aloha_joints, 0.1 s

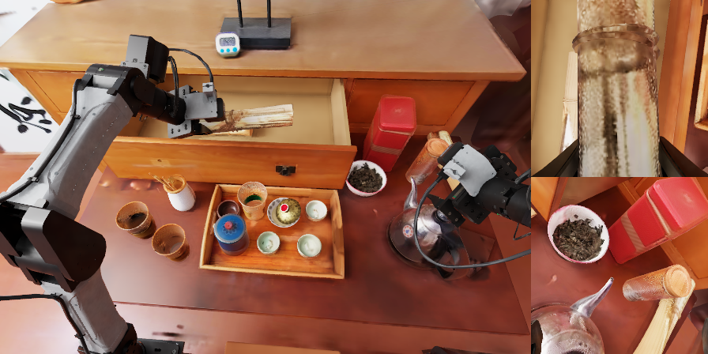R joints -15 68 65 -41 -23 -63, 338 -331 233, 74 21 -64, 62 -60 51, 96. L joints -8 112 118 -62 20 74, 472 183 238, 46 -42 -78, -88 -13 -45, 44. Camera 13 -1 698, 56 6 -83, 6 -100 -3
[-0.140, 1.963, 2.062, -1.088, 0.357, 1.296, 0.45, -0.254, 1.184, 1.126, -0.716, -0.398, -1.095, 0.98]

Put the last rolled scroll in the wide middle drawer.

[-0.095, 2.024, 2.155, -1.037, 0.409, 1.343, 0.34, -0.342, 1.280, 1.172, -0.759, -0.463, -1.080, 0.99]
